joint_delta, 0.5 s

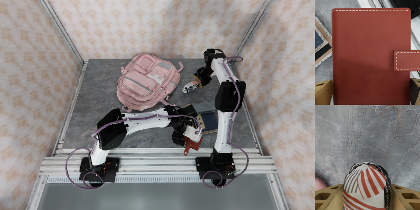R joints 1 135 123 -69 -9 60, 497 -271 63, 15 16 -98, -84 -50 -21, 43. L joints -64 118 92 -44 19 48, 127 -154 71, -17 -42 -89, -89 46 -4, 78. Camera -114 0 849, 49 0 -87, -1 -100 0

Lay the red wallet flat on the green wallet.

R496451494514500489494 L500500500500500501495
